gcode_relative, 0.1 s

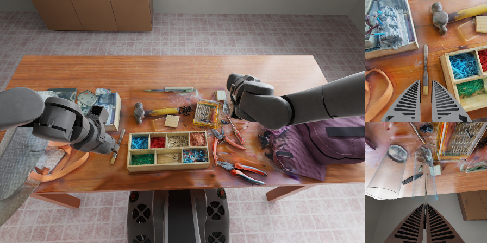R 713 -232 182, 77 -20 -60, 26 97 1, 2. L 486 252 57, 21 -3 -98, -18 -98 -1, 27. Camera 188 22 742, 52 -5 -85, -4 -100 3

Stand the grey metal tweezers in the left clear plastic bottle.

T1 G91 G1 X-0.1 Y0.1 Z-1.8 A0.0 B0.0 C0.0 S0.0
T2 G91 G1 X0.0 Y0.0 Z0.0 A0.0 B0.0 C0.0 S26.1
